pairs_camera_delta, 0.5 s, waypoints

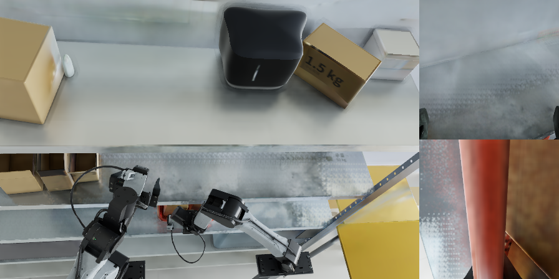R -102 364 1634, -21 5 98, 2 -100 6, 11. L -204 112 1065, 18 -57 80, 96 30 -1, 98. Camera 1647, 15 -52 -84

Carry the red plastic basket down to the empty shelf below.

R: position x=+19 y=+24 z=+16 rotation rx=-2.1 ry=+2.6 rz=-3.0 grip=-11 | L: position x=+0 y=+0 z=+0 rotation rx=+0.1 ry=-0.1 rz=-0.1 grip=+1
